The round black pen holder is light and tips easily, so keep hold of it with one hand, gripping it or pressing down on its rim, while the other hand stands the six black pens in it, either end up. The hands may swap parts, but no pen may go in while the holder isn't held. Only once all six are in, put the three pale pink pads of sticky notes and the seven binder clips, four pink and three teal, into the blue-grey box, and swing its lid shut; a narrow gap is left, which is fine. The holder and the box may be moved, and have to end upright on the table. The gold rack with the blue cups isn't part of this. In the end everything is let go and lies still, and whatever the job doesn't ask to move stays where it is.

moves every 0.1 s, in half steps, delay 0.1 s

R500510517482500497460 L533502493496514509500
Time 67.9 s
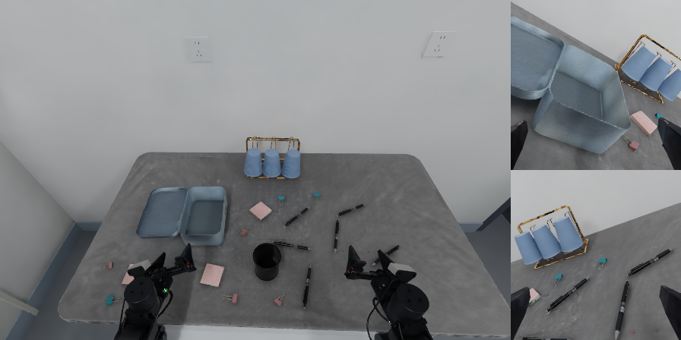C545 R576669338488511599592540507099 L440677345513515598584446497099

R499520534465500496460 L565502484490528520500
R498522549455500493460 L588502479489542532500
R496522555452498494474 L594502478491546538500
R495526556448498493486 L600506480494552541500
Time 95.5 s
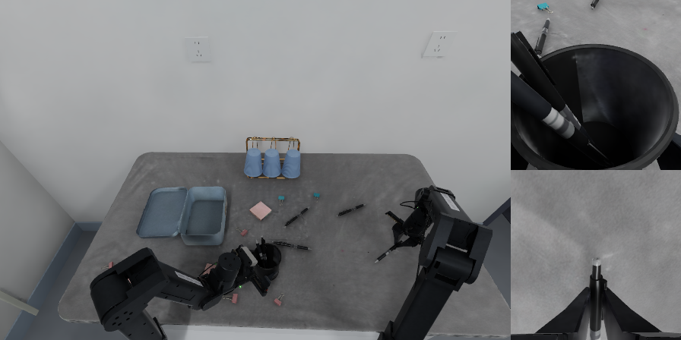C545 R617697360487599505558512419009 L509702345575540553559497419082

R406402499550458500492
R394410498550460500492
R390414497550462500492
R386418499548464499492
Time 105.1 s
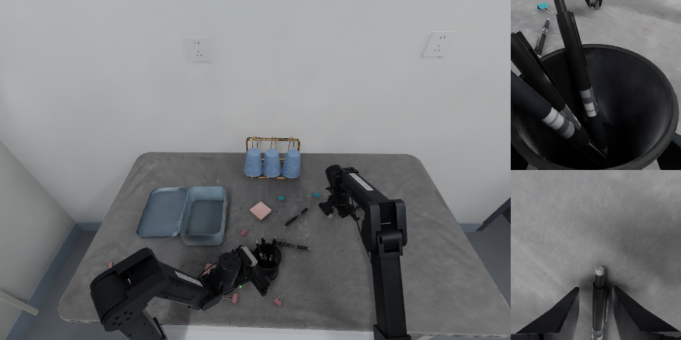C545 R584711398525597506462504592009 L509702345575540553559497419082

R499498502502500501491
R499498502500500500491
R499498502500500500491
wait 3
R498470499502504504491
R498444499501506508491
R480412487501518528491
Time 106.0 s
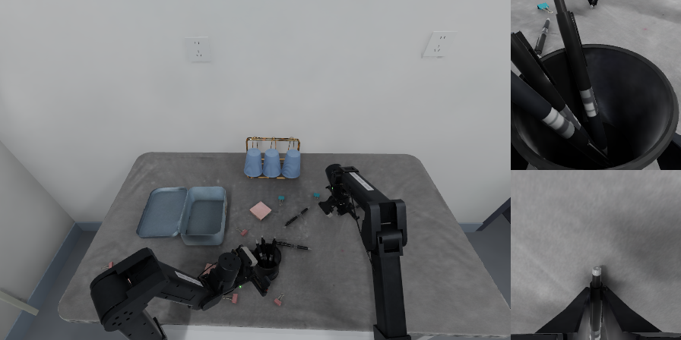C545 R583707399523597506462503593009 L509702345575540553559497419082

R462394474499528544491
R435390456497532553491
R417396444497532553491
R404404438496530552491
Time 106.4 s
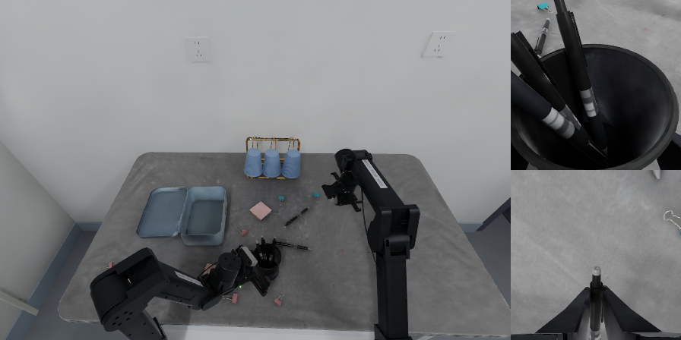C545 R573687393495600505480494598009 L509702345575540553559497419082

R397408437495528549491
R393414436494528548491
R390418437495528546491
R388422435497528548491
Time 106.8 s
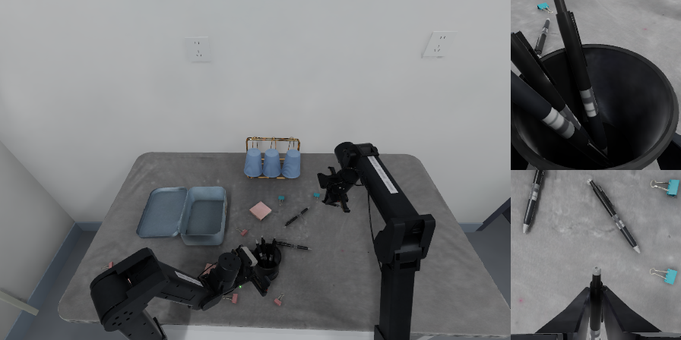C545 R554671381467594505499494600009 L509702345575540553559497419082

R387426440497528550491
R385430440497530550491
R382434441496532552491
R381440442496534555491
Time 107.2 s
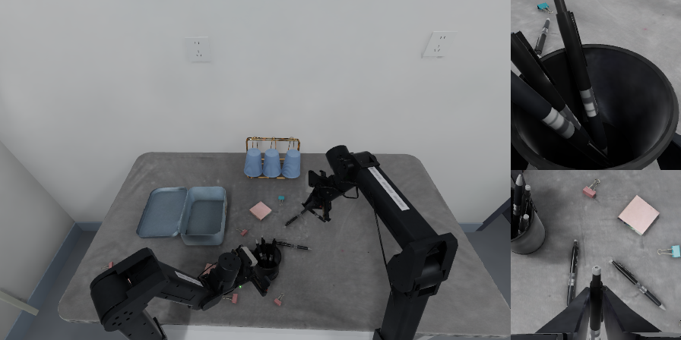C545 R533659367442581511517499599009 L509702345575540553559497419082

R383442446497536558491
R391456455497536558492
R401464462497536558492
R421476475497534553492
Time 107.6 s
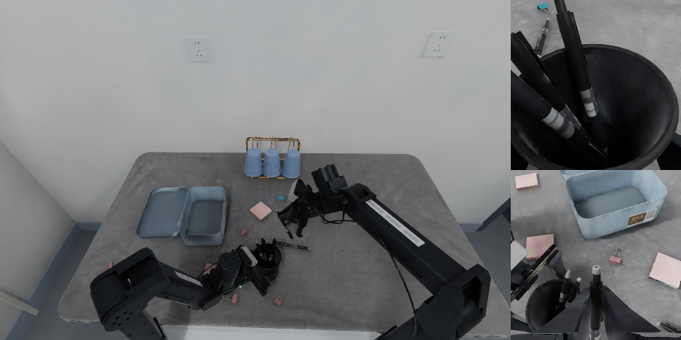C545 R513655355423560521535513593009 L509702345575540553559497419082

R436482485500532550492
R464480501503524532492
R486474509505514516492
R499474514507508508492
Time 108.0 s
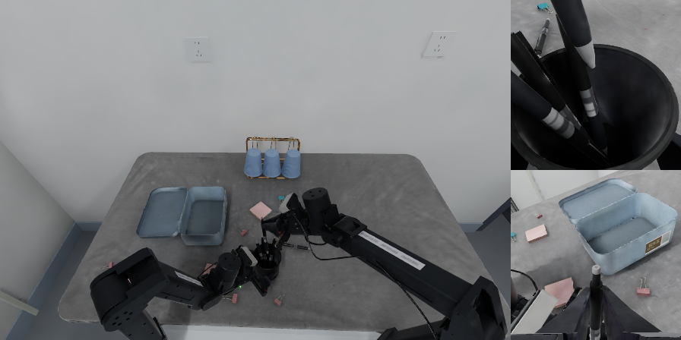C545 R505655352416545531544522587009 L509702345575540553559497419082

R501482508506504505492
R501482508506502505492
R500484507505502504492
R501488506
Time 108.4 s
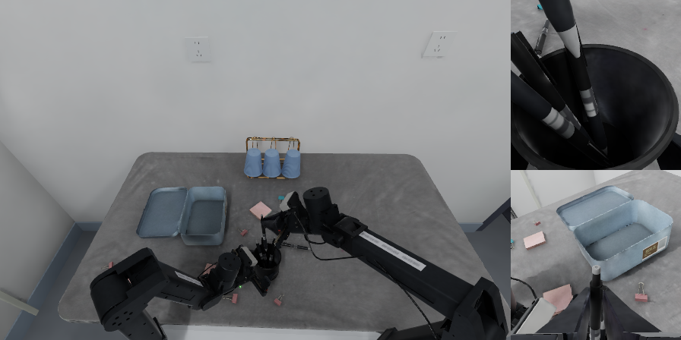C545 R505654352416543532544522587009 L509702345575540553559497419082

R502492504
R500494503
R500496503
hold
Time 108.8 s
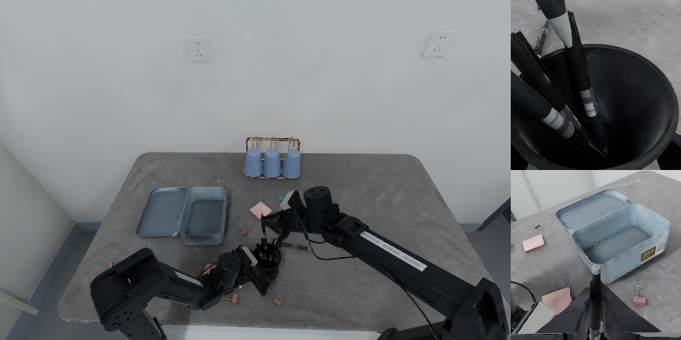C545 R505653353416542533545521587009 L509702345575540553559497419082

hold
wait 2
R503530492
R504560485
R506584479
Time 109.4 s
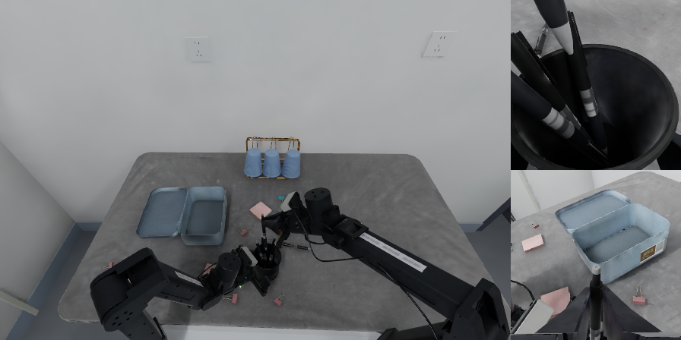C545 R505659351416543533545522587009 L509702345575540553559497419082

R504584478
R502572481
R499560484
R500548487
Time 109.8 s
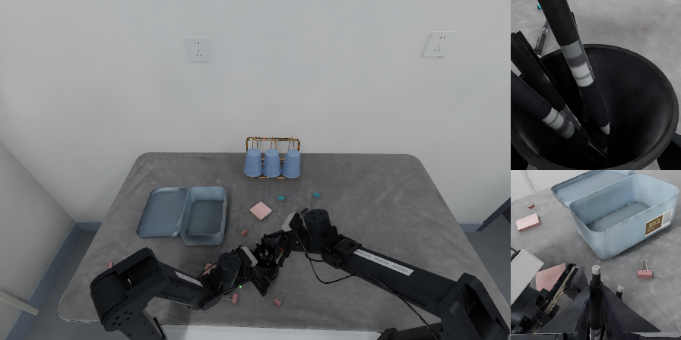C545 R507674347416543533545522587009 L509702345575540553559497419082

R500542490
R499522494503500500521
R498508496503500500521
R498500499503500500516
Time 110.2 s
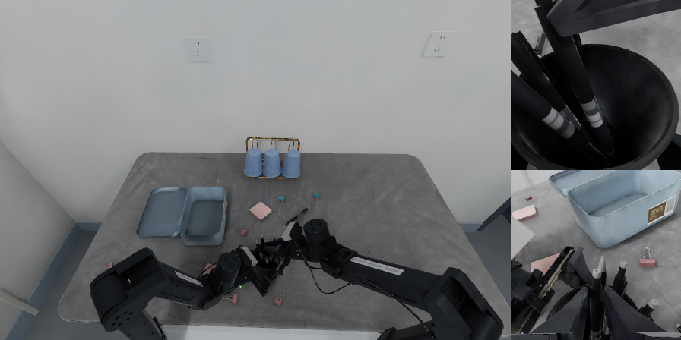C545 R507679346416543534545521587026 L509702345575540553559497419082

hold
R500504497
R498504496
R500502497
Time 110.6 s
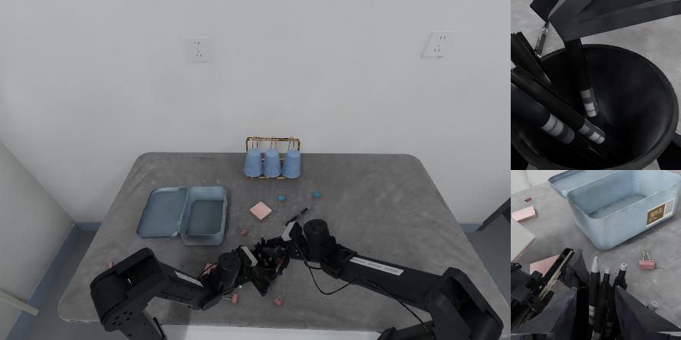C545 R507679346416542534545521587029 L509702345575540553559497419082

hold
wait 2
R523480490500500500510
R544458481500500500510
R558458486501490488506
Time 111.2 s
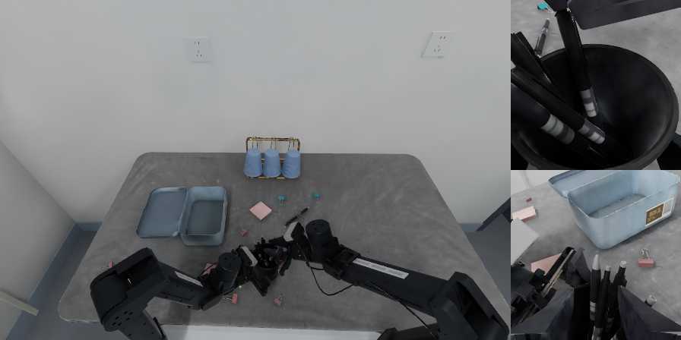C545 R511674345416541535546520586038 L509702345575540553559497419082

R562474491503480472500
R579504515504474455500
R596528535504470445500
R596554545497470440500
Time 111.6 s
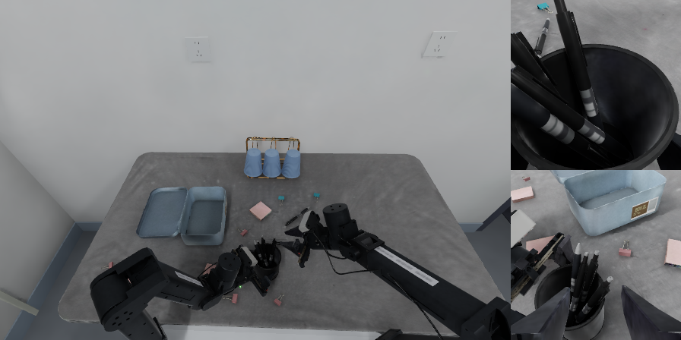C545 R525671351424559528540507592039 L509702345575540553559497419082

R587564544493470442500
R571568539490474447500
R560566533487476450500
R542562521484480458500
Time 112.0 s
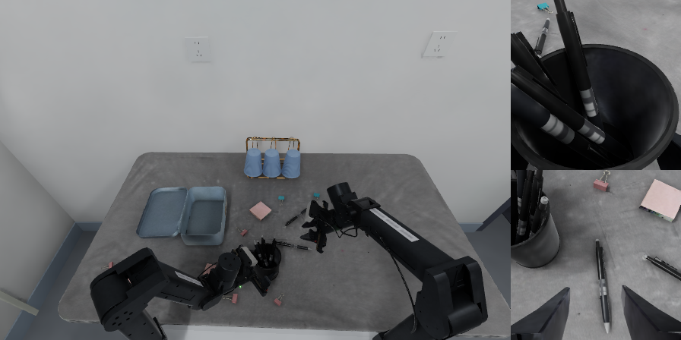C545 R538682360446583514526501597039 L509702345575540553559497419082

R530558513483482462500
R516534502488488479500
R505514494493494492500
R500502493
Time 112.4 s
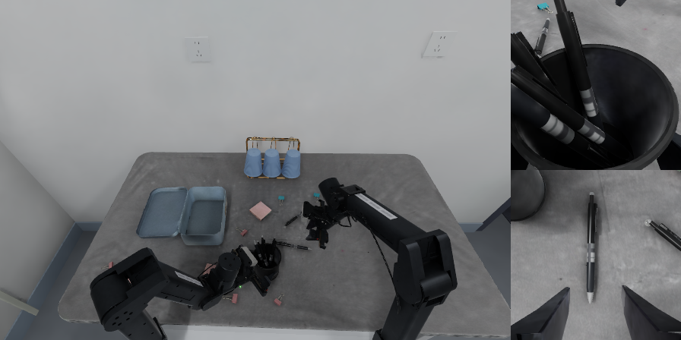C545 R542689363459591505519503598039 L509702345575540553559497419082

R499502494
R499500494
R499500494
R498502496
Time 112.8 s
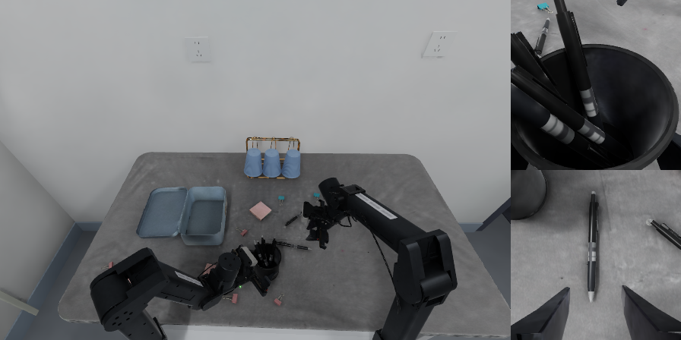C545 R542689363459591505519503598039 L509702345575540553559497419082

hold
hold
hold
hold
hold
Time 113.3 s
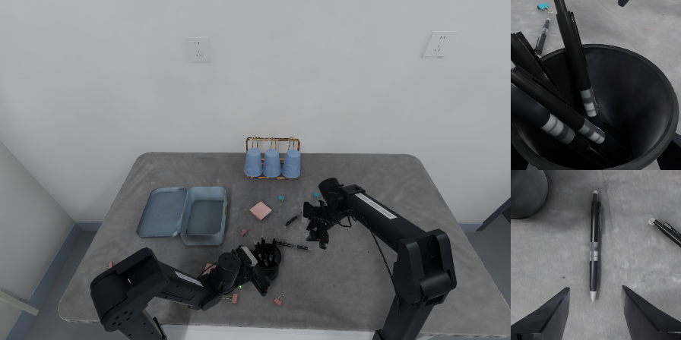C545 R542690362459591504519504598039 L509702345575540553559497419082

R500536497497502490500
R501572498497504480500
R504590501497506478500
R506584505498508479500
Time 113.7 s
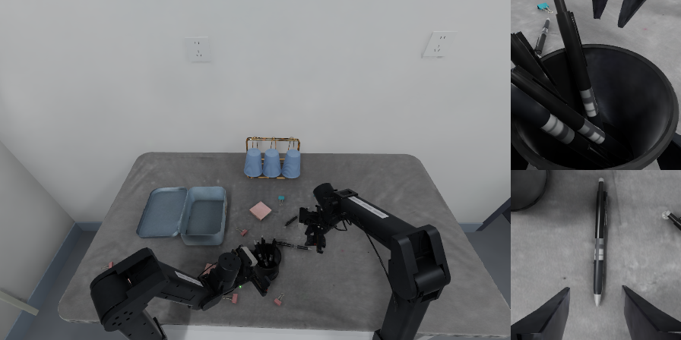C545 R542700361467594501518506598039 L509702345575540553559497419082

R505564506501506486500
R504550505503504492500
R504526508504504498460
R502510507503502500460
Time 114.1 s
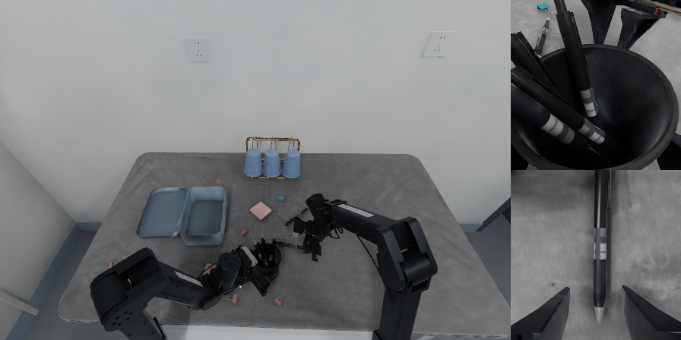C545 R542710361472596501520505598024 L509702345575540553559497419082

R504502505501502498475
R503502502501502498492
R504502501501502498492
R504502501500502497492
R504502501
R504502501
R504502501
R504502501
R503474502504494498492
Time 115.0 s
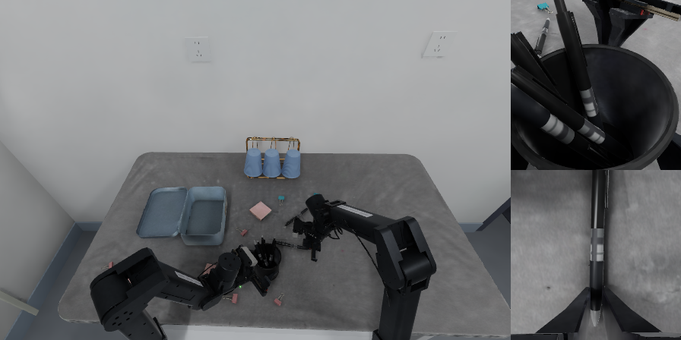C545 R542710362472596502521504598009 L509702345575540553559497419082

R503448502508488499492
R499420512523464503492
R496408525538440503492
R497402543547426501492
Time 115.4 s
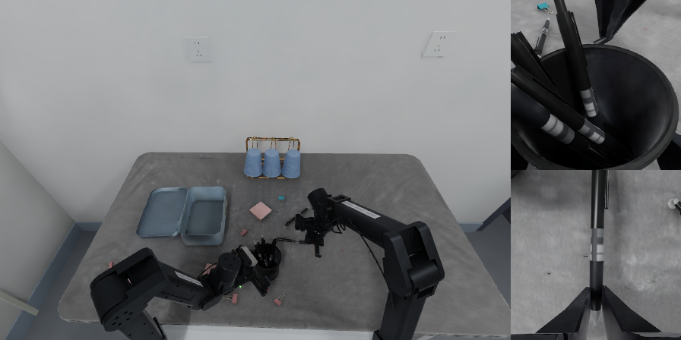C545 R543698364472596509504491600009 L509702345575540553559497419082

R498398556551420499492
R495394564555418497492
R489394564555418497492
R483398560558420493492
